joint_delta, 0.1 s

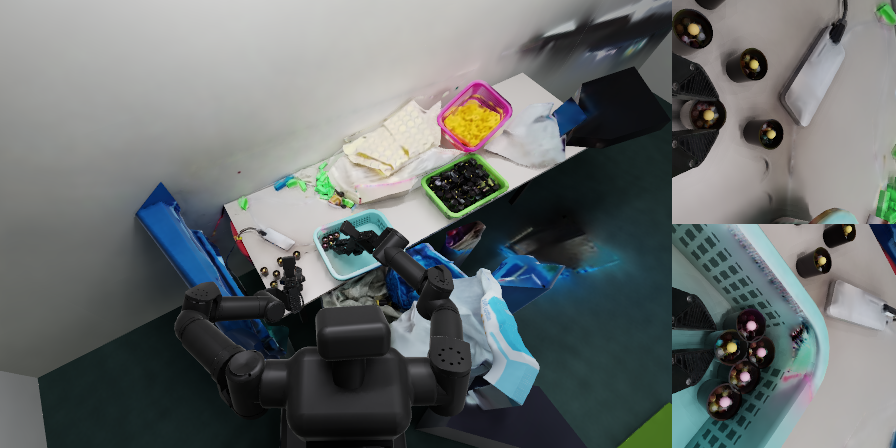R joints -58 -16 74 -50 -34 22 34, 598 27 28, 25 62 -74, 93 -37 1, 17. L joints 115 131 65 -107 99 -20 59, 484 208 28, 71 10 -69, 14 -99 0, 27. Camera -103 25 1388, 51 0 -86, 1 -100 0

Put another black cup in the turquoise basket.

R500500500500500500500499 L487488503477503510511492
